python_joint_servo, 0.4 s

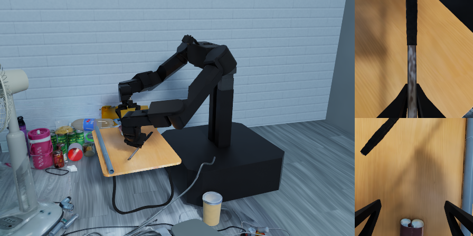R joints -41 36 49 -84 -53 59 68, 518 -143 144, -1 41 -91, 100 4 0, 93. L joints 54 -23 -71 64 -21 -78 27, 516 92 74, -35 -49 -80, -80 59 -1, 12. Torso joints 279. Base. Camera 841 1598 790, -32 -88 -34, -94 34 0
right.servo_j([-0.714, 0.622, 0.862, -1.459, -0.933, 1.028, 1.191])
right.gripper.move(0.093)
left.servo_j([0.941, -0.405, -1.239, 1.123, -0.368, -1.357, 0.468])
left.gripper.move(0.012)
torso.move(0.279)
base.move(0.000, 0.000, 0.000)

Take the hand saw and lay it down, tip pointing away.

right.servo_j([-0.731, 0.707, 0.864, -1.423, -0.929, 1.117, 1.118])
right.gripper.move(0.094)
left.servo_j([1.122, -0.397, -1.654, 1.123, -0.570, -1.140, 0.888])
left.gripper.move(0.000)
